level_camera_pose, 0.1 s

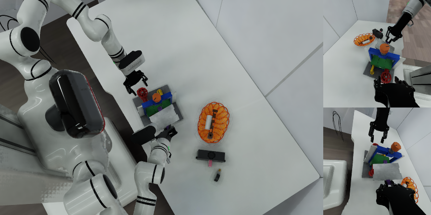R 18 1240 254, 16 80 58, 83 -43 36, 16. L -101 1234 427, 35 86 -37, -75 2 -66, 54. Camera 1347, -1 96 27, 100 1 0
R504810314516580558583457536016 L475809357535586463425502434054

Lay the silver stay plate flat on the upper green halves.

R503810317516579559583457535000 L475808357535586463425502434055
